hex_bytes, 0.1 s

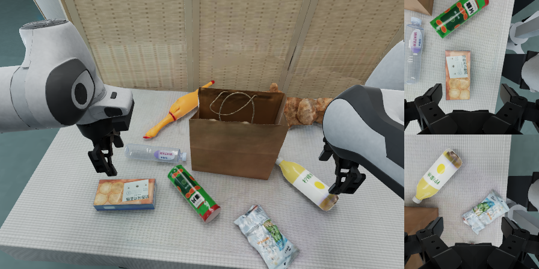R 316 495 289, -1 100 -3, -8 -3 -100, 84. L -200 511 333, 11 99 -10, 6 -11 -99, 85. Camera 789, 2 78 63, 100 -3 0

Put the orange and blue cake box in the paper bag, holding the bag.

7537F580A8087FE7F67F57D27EB8207D5832794000
